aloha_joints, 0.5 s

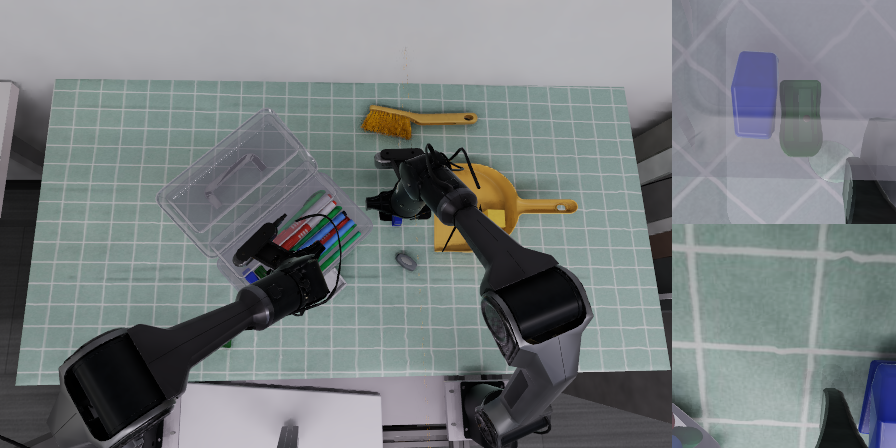R joints 21 117 -76 1 54 19, 352 -166 22, -4 -1 -100, 3 -100 1, 46. L joints -56 112 -67 20 53 -112, 239 52 36, 17 15 -97, 69 -72 0, 15. Camera 147 12 868, 21 -6 -98, -1 -100 6
[-0.975, 1.950, -1.161, 0.351, 0.926, -1.953, 0.16, 0.363, 2.049, -1.333, 0.021, 0.947, 0.328, 0.46]

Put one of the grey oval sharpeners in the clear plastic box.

[-0.967, 1.950, -1.152, 0.370, 0.927, -1.941, 0.00, 0.372, 2.052, -1.320, 0.017, 0.925, 0.326, 0.47]
